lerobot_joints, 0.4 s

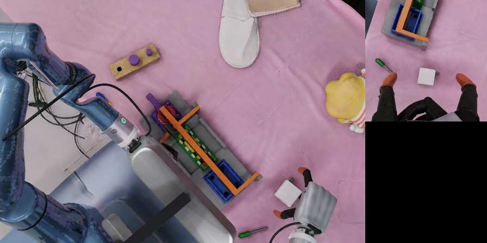R joints 41 -69 14 -101 -51 43 -15, 423 -167 138, -2 31 -95, 95 30 8, 104, tips 30 70 137, 23 165 137, 4 69 73, -14 77 67, -33 79 67. L joints -53 -73 8 -96 123 46 24, 238 102 97, 20 -2 -98, -9 -100 0, 52, tips -17 87 127, -3 132 151, 7 71 81, 25 77 72, 45 80 77. Camera 223 -9 1374, 10 11 -99, 74 -67 0
{"right_j1.pos": 41.5, "right_j2.pos": -69.1, "right_j3.pos": 13.8, "right_j4.pos": -101.1, "right_j5.pos": -51.0, "right_j6.pos": 43.0, "right_j7.pos": -15.4, "right_grip.pos": 100, "right_thumb_x.pos": 29.9, "right_thumb_y.pos": 69.6, "right_thumb_z.pos": 137.4, "right_index_x.pos": 22.6, "right_index_y.pos": 165.0, "right_index_z.pos": 137.2, "right_middle_x.pos": 3.6, "right_middle_y.pos": 69.1, "right_middle_z.pos": 73.4, "right_ring_x.pos": -13.6, "right_ring_y.pos": 77.3, "right_ring_z.pos": 67.5, "right_little_x.pos": -32.5, "right_little_y.pos": 79.4, "right_little_z.pos": 67.3, "left_j1.pos": -53.3, "left_j2.pos": -73.4, "left_j3.pos": 7.7, "left_j4.pos": -95.9, "left_j5.pos": 123.5, "left_j6.pos": 45.6, "left_j7.pos": 24.0, "left_grip.pos": 53, "left_thumb_x.pos": -17.0, "left_thumb_y.pos": 86.5, "left_thumb_z.pos": 127.0, "left_index_x.pos": -3.1, "left_index_y.pos": 132.0, "left_index_z.pos": 151.3, "left_middle_x.pos": 7.0, "left_middle_y.pos": 71.3, "left_middle_z.pos": 80.6, "left_ring_x.pos": 24.7, "left_ring_y.pos": 76.8, "left_ring_z.pos": 71.6, "left_little_x.pos": 45.1, "left_little_y.pos": 79.6, "left_little_z.pos": 77.2}

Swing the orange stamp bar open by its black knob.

{"right_j1.pos": 41.5, "right_j2.pos": -69.1, "right_j3.pos": 13.8, "right_j4.pos": -101.1, "right_j5.pos": -51.0, "right_j6.pos": 43.0, "right_j7.pos": -15.4, "right_grip.pos": 99, "right_thumb_x.pos": 29.9, "right_thumb_y.pos": 69.6, "right_thumb_z.pos": 137.4, "right_index_x.pos": 22.6, "right_index_y.pos": 165.0, "right_index_z.pos": 137.2, "right_middle_x.pos": 3.6, "right_middle_y.pos": 69.1, "right_middle_z.pos": 73.4, "right_ring_x.pos": -13.6, "right_ring_y.pos": 77.3, "right_ring_z.pos": 67.5, "right_little_x.pos": -32.5, "right_little_y.pos": 79.4, "right_little_z.pos": 67.3, "left_j1.pos": -49.9, "left_j2.pos": -62.9, "left_j3.pos": 3.7, "left_j4.pos": -103.1, "left_j5.pos": 118.8, "left_j6.pos": 44.9, "left_j7.pos": 28.9, "left_grip.pos": 51, "left_thumb_x.pos": -17.0, "left_thumb_y.pos": 86.4, "left_thumb_z.pos": 127.1, "left_index_x.pos": -3.1, "left_index_y.pos": 132.3, "left_index_z.pos": 151.4, "left_middle_x.pos": 7.0, "left_middle_y.pos": 71.3, "left_middle_z.pos": 80.6, "left_ring_x.pos": 24.7, "left_ring_y.pos": 76.8, "left_ring_z.pos": 71.6, "left_little_x.pos": 45.1, "left_little_y.pos": 79.6, "left_little_z.pos": 77.2}
